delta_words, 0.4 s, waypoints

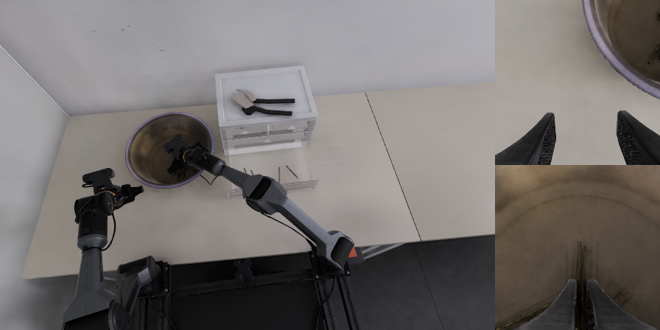R -295 946 524, -53 74 40, 64 5 76, 8. L -414 789 307, -19 86 48, 94 2 35, 45. Camera 988, -2 89 46, 100 2 0

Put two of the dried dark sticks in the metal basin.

R left 4 up 3 tipleft 1 close 8 L open 1
